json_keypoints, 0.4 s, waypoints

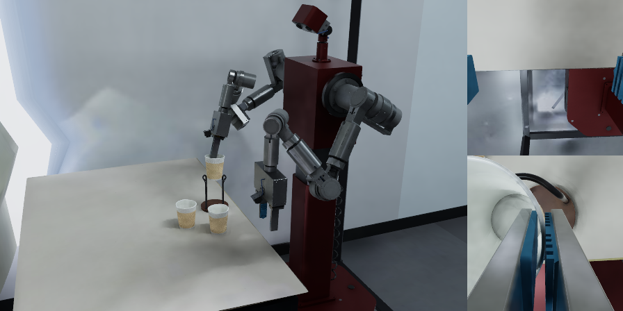R 399 -55 193, 29 16 -94, -13 -97 -21, 4. L 366 383 133, 0 -3 -100, -1 -100 3, 74. Camera 946 1680 857, -32 -88 -34, -94 34 0
{"right": {"points": [364.2, -74.1, 305.8, 401.0, -43.0, 195.2, 397.8, -66.4, 190.2]}, "left": {"points": [365.4, 386.2, 253.3, 365.2, 335.9, 134.7, 366.6, 429.9, 132.1]}}

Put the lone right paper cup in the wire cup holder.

{"right": {"points": [371.5, -67.9, 267.6, 404.2, -43.8, 154.1, 401.2, -65.1, 150.9]}, "left": {"points": [365.2, 386.3, 253.3, 365.2, 335.9, 134.7, 366.6, 429.9, 132.0]}}
